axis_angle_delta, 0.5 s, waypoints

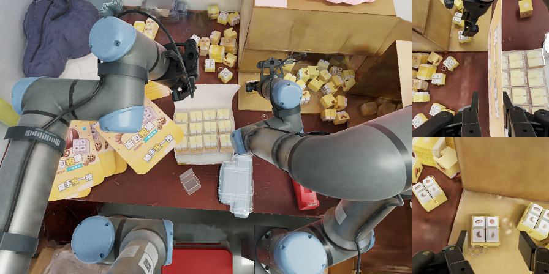R 595 -184 84, 61 12 -79, 20 -98 0, 58. L 419 49 340, 31 -39 -87, -95 -13 -29, 25. Camera 20 -16 968, 36 2 -93, 8 -100 1

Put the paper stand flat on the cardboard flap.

right position: -7.9 -3.8 0.5; rotation: -0.17 0.98 -0.03 7.7; gripper: 5.8
left position: 0.0 0.0 0.0; rotation: -0.52 0.67 0.52 0.1; gripper: 2.6
